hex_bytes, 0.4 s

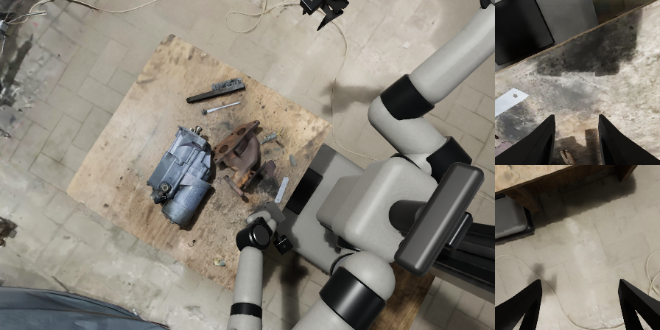R 191 840 488, -32 91 -28, -65 0 76, 61. L 50 957 -92, 0 100 1, -82 0 -58, 34. Camera 1021, 0 100 7, 100 0 0

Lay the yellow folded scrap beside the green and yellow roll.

8008008008008008004F160336F7FE7F07FFD729AD
